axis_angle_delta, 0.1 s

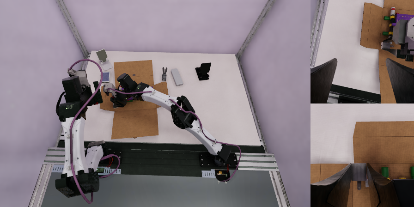R 292 282 65, -12 84 -54, 99 13 -1, 25. L 235 357 230, 76 17 -63, 22 -98 1, 86. Camera -187 29 930, 49 1 -87, 3 -100 0

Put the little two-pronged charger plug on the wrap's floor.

right position: 0.0 0.0 -0.6; rotation: 0.91 -0.38 -0.16 0.3; gripper: 0.0
left position: 0.0 0.0 0.0; gripper: 8.7
